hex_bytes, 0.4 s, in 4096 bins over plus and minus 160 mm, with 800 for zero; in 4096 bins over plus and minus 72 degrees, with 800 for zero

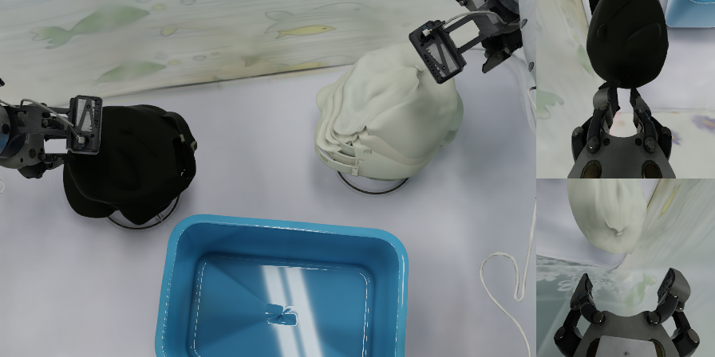R 246 931 455, -23 97 10, -53 -21 82, 120. L -275 1024 323, 39 91 16, -3 18 -98, 16. Camera 1269, 0 96 26, 100 0 0

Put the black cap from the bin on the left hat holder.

8008008008008008000008077EF7D07FA8067FBAA2
